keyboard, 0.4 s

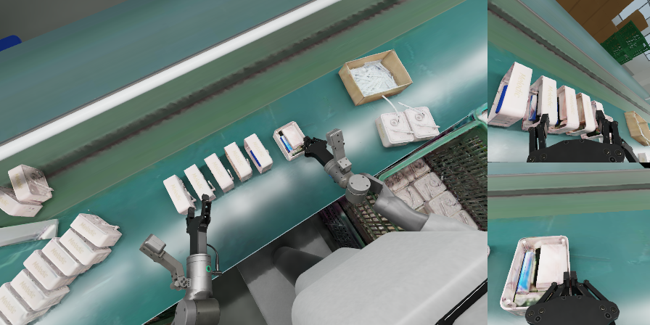R 231 774 332, -43 40 81, 88 -1 47, 2. L -126 631 74, -13 34 93, 60 -72 35, 72. Camera 815, 0 95 30, 100 0 0

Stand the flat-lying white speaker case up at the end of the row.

R> a11 r16 s6 i5 q1 l9 x2
